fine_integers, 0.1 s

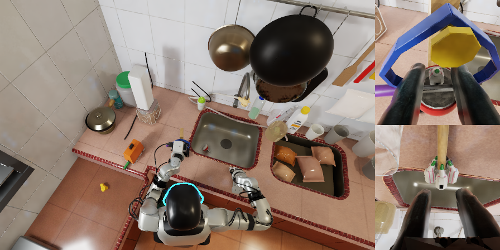R 261 -289 82, 56 -8 -83, 14 99 -1, 27. L 401 11 141, 91 -18 -37, -17 -98 5, 28. Camera -105 -2 1131, 54 -2 -84, -1 -100 2
26105,-28940,8244,1715,25395,-659,2721,40084,1077,14092,24896,-1745,16757,2801

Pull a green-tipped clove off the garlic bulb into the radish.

26102,-28926,8240,1723,25405,-661,2618,40084,1077,14092,24889,-1720,16754,2687
